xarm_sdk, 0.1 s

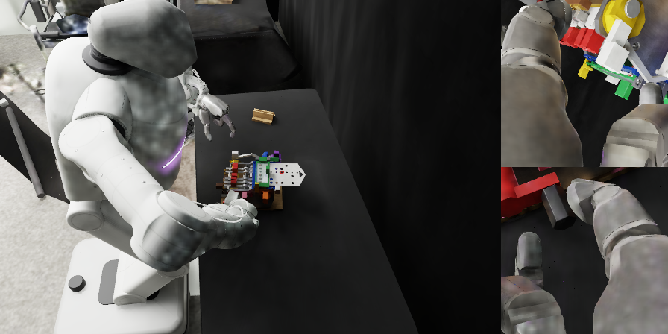R 303 -125 118, 35 89 -30, 79 -10 61, 32, tips -47 -75 198, -44 -114 198, -24 -78 97, -5 -82 91, 16 -87 80. L 269 208 131, 9 -63 -77, 98 -6 17, 68, tips -54 57 200, -53 136 200, -25 77 99, -5 79 94, 14 83 85. Camera 259 -829 1058, 8 68 -73, 99 -12 0
right.set_servo_cartesian([303.2, -124.7, 117.7, 116.4, -47.0, 138.6])
right.set_gripper_position(289)
right.move_thumb(-47.2, -74.7, 197.8)
right.move_index(-44.2, -114.1, 198.2)
right.move_middle(-24.3, -77.8, 96.6)
right.move_ring(-4.5, -81.7, 91.4)
right.move_little(16.2, -87.3, 80.5)
left.set_servo_cartesian([268.6, 207.6, 131.2, 167.7, 38.3, 78.8])
left.set_gripper_position(611)
left.move_thumb(-54.1, 56.9, 199.8)
left.move_index(-52.5, 136.4, 199.8)
left.move_middle(-25.3, 76.8, 99.4)
left.move_ring(-5.3, 79.2, 94.0)
left.move_little(13.7, 82.8, 84.6)

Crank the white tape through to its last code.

right.set_servo_cartesian([301.2, -125.3, 141.6, 106.4, -44.7, 149.9])
right.set_gripper_position(679)
right.move_thumb(-56.7, -56.7, 200.3)
right.move_index(-54.0, -139.2, 200.8)
right.move_little(16.2, -87.4, 80.4)
left.set_servo_cartesian([268.6, 207.9, 131.1, 167.8, 38.3, 79.0])
left.set_gripper_position(631)
left.move_thumb(-54.0, 57.2, 199.8)
